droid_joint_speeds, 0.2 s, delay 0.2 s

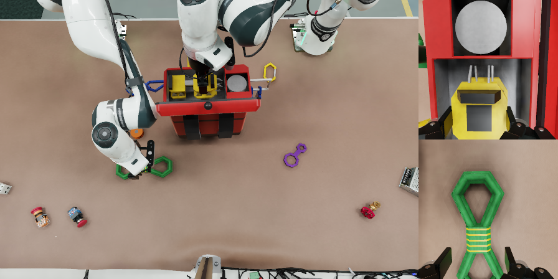R joints 46 41 -28 -94 23 129 -83, 631 -265 77, 0 -1 -100, 100 6 0, 74. L joints -53 21 -1 -84 0 105 -146, 408 -7 320, -1 1 -100, 100 5 -1, 70. Camera 863 31 1039, -33 -2 -94, -1 100 -2

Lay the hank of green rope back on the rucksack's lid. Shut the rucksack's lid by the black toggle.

[-0.01, 0.00, 0.01, 0.01, 0.00, 0.00, 0.00, 0.18, 0.00, 0.00, 0.00, 0.00, 0.00, 0.00, 0.00, 0.66]
